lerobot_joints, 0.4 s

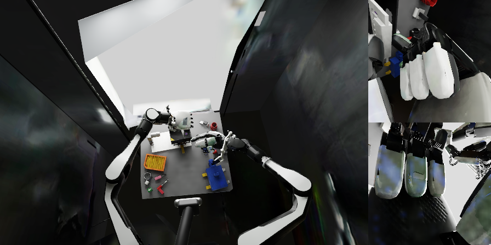R joints -27 -56 72 67 -20 -19, 441 -42 172, 28 88 38, -53 -18 82, 69, tips 45 116 73, 50 24 82, 23 78 2, 36 76 -13, 48 75 -28. L joints 2 -96 113 118 -60 -21, 538 24 143, -30 -10 -95, 15 -99 5, 11, tips 30 -94 63, 34 -60 67, 9 -85 -1, 27 -83 -16, 40 -82 -29. Camera 74 8 1189, 43 0 -90, -4 -100 -2
{"right_j1.pos": -27.0, "right_j2.pos": -56.2, "right_j3.pos": 71.7, "right_j4.pos": 66.7, "right_j5.pos": -19.6, "right_j6.pos": -19.4, "right_grip.pos": 72, "right_thumb_x.pos": 45.1, "right_thumb_y.pos": 116.0, "right_thumb_z.pos": 72.8, "right_index_x.pos": 50.2, "right_index_y.pos": 24.0, "right_index_z.pos": 81.6, "right_middle_x.pos": 22.7, "right_middle_y.pos": 77.7, "right_middle_z.pos": 1.6, "right_ring_x.pos": 36.1, "right_ring_y.pos": 75.7, "right_ring_z.pos": -13.4, "right_little_x.pos": 48.4, "right_little_y.pos": 74.8, "right_little_z.pos": -28.5, "left_j1.pos": 1.8, "left_j2.pos": -95.7, "left_j3.pos": 113.1, "left_j4.pos": 117.6, "left_j5.pos": -60.1, "left_j6.pos": -21.1, "left_grip.pos": 11, "left_thumb_x.pos": 29.6, "left_thumb_y.pos": -94.0, "left_thumb_z.pos": 62.6, "left_index_x.pos": 33.8, "left_index_y.pos": -60.4, "left_index_z.pos": 67.4, "left_middle_x.pos": 9.4, "left_middle_y.pos": -85.1, "left_middle_z.pos": -1.2, "left_ring_x.pos": 26.6, "left_ring_y.pos": -82.7, "left_ring_z.pos": -16.3, "left_little_x.pos": 39.6, "left_little_y.pos": -81.6, "left_little_z.pos": -28.6}

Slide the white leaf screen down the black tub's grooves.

{"right_j1.pos": -27.8, "right_j2.pos": -60.7, "right_j3.pos": 79.7, "right_j4.pos": 68.6, "right_j5.pos": -31.6, "right_j6.pos": -10.1, "right_grip.pos": 78, "right_thumb_x.pos": 45.2, "right_thumb_y.pos": 115.5, "right_thumb_z.pos": 72.8, "right_index_x.pos": 50.3, "right_index_y.pos": 24.6, "right_index_z.pos": 81.5, "right_middle_x.pos": 22.7, "right_middle_y.pos": 77.7, "right_middle_z.pos": 1.6, "right_ring_x.pos": 36.1, "right_ring_y.pos": 75.7, "right_ring_z.pos": -13.4, "right_little_x.pos": 48.4, "right_little_y.pos": 74.8, "right_little_z.pos": -28.4, "left_j1.pos": 1.8, "left_j2.pos": -95.7, "left_j3.pos": 113.1, "left_j4.pos": 117.6, "left_j5.pos": -60.1, "left_j6.pos": -21.1, "left_grip.pos": 0, "left_thumb_x.pos": 29.7, "left_thumb_y.pos": -94.1, "left_thumb_z.pos": 62.6, "left_index_x.pos": 33.8, "left_index_y.pos": -60.3, "left_index_z.pos": 67.5, "left_middle_x.pos": 9.4, "left_middle_y.pos": -85.1, "left_middle_z.pos": -1.2, "left_ring_x.pos": 26.6, "left_ring_y.pos": -82.7, "left_ring_z.pos": -16.3, "left_little_x.pos": 39.6, "left_little_y.pos": -81.6, "left_little_z.pos": -28.6}
